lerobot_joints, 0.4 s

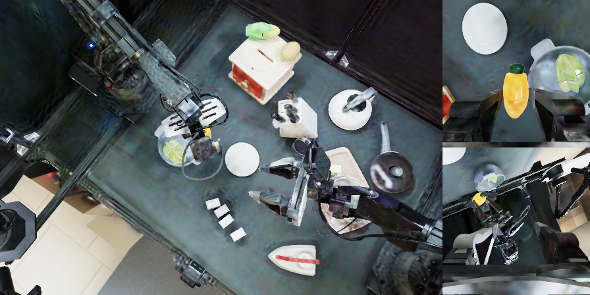R joints -2 -7 41 -52 -26 68, -60 -11 218, -31 90 -31, -90 -17 41, 61. L joints -7 -13 42 6 54 23, -12 192 108, 7 -15 -99, -82 55 -14, 32. Camera -189 9 875, 21 14 -97, 58 -82 0
{"right_j1.pos": -1.9, "right_j2.pos": -6.5, "right_j3.pos": 41.0, "right_j4.pos": -51.7, "right_j5.pos": -25.7, "right_j6.pos": 67.7, "right_grip.pos": 100, "left_j1.pos": -6.9, "left_j2.pos": -13.0, "left_j3.pos": 41.5, "left_j4.pos": 6.2, "left_j5.pos": 53.7, "left_j6.pos": 23.1, "left_grip.pos": 53}

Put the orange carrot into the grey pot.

{"right_j1.pos": -1.9, "right_j2.pos": -6.5, "right_j3.pos": 41.0, "right_j4.pos": -51.7, "right_j5.pos": -25.7, "right_j6.pos": 67.7, "right_grip.pos": 100, "left_j1.pos": -22.9, "left_j2.pos": -14.1, "left_j3.pos": 46.1, "left_j4.pos": 14.7, "left_j5.pos": 54.8, "left_j6.pos": -12.2, "left_grip.pos": 0}
